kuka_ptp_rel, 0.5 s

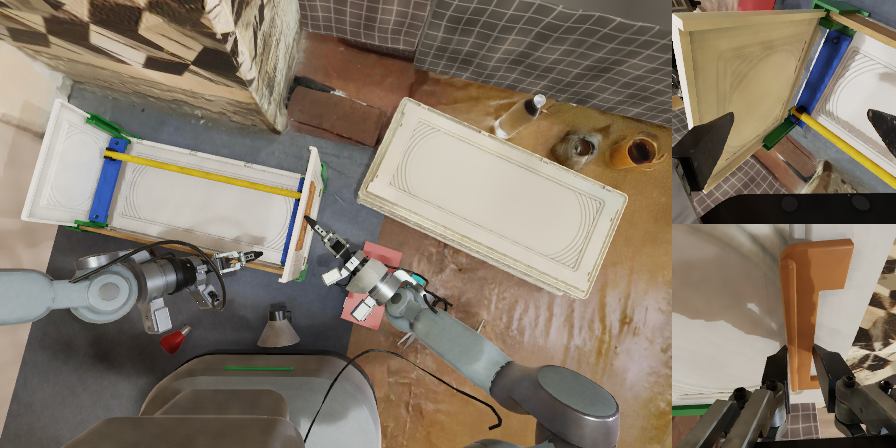R joints -40 29 -58 92 -43 -4 52, 385 -124 301, 68 73 -1, 1 0 100, 20. L joints -38 -47 114 -127 22 13 13, 305 12 311, 19 -56 -81, -12 80 -59, 101. Camera 303 -199 1137, 9 2 -100, 0 -100 -2

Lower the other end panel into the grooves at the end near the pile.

R: PTP_REL {A1 -1.07, A2 4.74, A3 -0.50, A4 -7.45, A5 -0.44, A6 1.01, A7 2.91}
R: GRIP(0.0)
L: GRIP(101.4)
